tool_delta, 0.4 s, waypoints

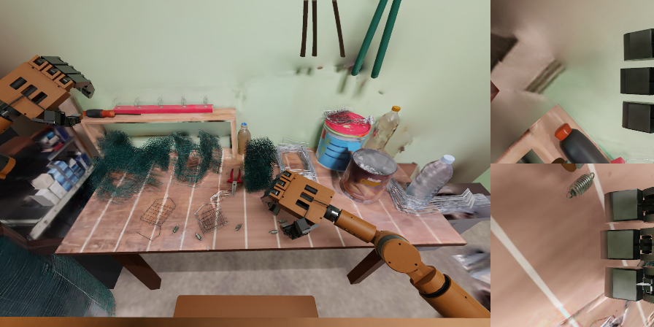R 127 605 367, 6 100 4, 6 4 -100, 41, tips -135 -53 130, -141 -101 129, -117 -128 128, -95 -154 115. L -616 336 662, -37 76 53, -21 -62 75, 69, tips -132 54 133, -162 132 128, -137 160 128, -110 183 116. Base. Head 0 43. Camera 627, 0 68 73, 100 0 0

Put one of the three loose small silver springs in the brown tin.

R498499512499498500488t499497497i513512494m511510496r511510497 L499500500500500500499i500500500m500500500r500500500 B500500500 E500499
